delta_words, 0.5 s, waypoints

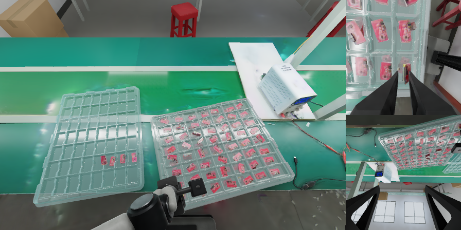R 312 261 -51, 2 81 58, -100 2 0, 89. L 21 572 -5, 31 95 -1, 23 -9 -97, 20. Camera 615, 1 87 49, 100 -1 0

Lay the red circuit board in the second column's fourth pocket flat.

L up 15 away 9 tipaway 12 cw 2 tipleft 2 open 2
